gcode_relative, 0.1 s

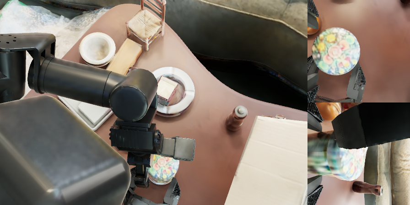R 258 -47 55, 94 8 -34, 9 -100 0, 81. L 254 -15 118, 4 -12 -99, -93 -36 0, 82. Camera 86 -119 1135, 30 16 -94, 48 -88 0

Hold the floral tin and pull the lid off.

T1 G91 G1 X0.0 Y0.0 Z0.0 A0.0 B0.0 C0.0 S65.0
T2 G91 G1 X2.0 Y-1.1 Z-2.6 A0.0 B0.0 C0.0 S82.4
